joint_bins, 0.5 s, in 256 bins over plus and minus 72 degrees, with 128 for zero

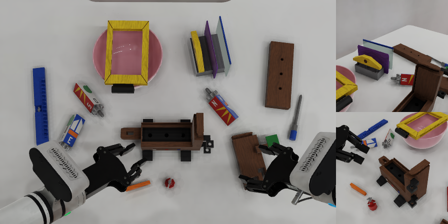R joints 24 60 -154 -105 -92 -12 154, 290 -157 140, 32 55 -77, 82 -57 -7, 62. L joints -9 -86 150 94 -157 0 116, 309 71 117, 51 -65 -57, -77 -64 4, 29. Camera 165 5 950, 27 0 -96, 0 -100 0

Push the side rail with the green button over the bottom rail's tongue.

74 148 132 128 158 167 76 255 128 128 128 128 128 128 128 120
